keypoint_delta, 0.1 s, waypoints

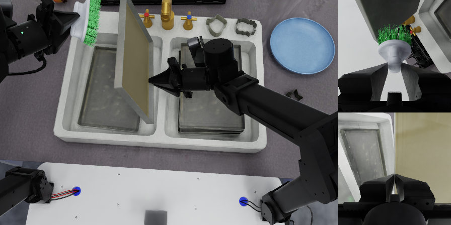R -37 668 303, -94 32 11, -30 -94 14, 2. L -200 525 380, 59 42 69, -45 88 -14, 23. Camera 816, 1 95 31, 100 -1 0

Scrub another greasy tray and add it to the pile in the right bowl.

R497494503487460505495467502 L517502499512467509483505507
